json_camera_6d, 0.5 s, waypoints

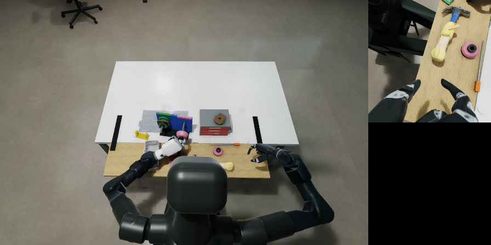R 354 185 1156, -47 59 65, -25 -80 54, 33, tips 8 90 174, 9 142 189, -5 90 119, -23 94 124, -42 95 121. L -17 96 1266, 36 -62 70, 84 -12 -54, 29, tips -14 110 164, -14 163 173, 1 110 113, 22 112 112, 38 116 113. Camera 1257, -1 -53 -85
{"right": {"position": [0.354, 0.185, 1.156], "rotation": [-0.845, -0.090, -0.527, -0.254, -0.801, 0.543], "gripper": 0.033, "thumb": [0.008, 0.090, 0.174], "index": [0.009, 0.142, 0.189], "middle": [-0.005, 0.090, 0.119], "ring": [-0.023, 0.094, 0.124], "little": [-0.042, 0.095, 0.121]}, "left": {"position": [-0.017, 0.096, 1.266], "rotation": [-0.418, -0.774, -0.476, 0.836, -0.122, -0.536], "gripper": 0.029, "thumb": [-0.014, 0.110, 0.164], "index": [-0.014, 0.163, 0.173], "middle": [0.001, 0.110, 0.113], "ring": [0.022, 0.112, 0.112], "little": [0.038, 0.116, 0.113]}}

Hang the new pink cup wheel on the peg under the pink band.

{"right": {"position": [0.354, 0.185, 1.156], "rotation": [-0.846, -0.090, -0.526, -0.253, -0.800, 0.543], "gripper": 0.038, "thumb": [0.008, 0.091, 0.174], "index": [0.009, 0.142, 0.189], "middle": [-0.005, 0.090, 0.119], "ring": [-0.023, 0.094, 0.124], "little": [-0.042, 0.095, 0.121]}, "left": {"position": [-0.019, 0.097, 1.274], "rotation": [-0.422, -0.776, -0.468, 0.836, -0.133, -0.533], "gripper": 0.000, "thumb": [-0.014, 0.109, 0.164], "index": [-0.014, 0.163, 0.173], "middle": [0.001, 0.110, 0.113], "ring": [0.022, 0.112, 0.112], "little": [0.038, 0.116, 0.113]}}
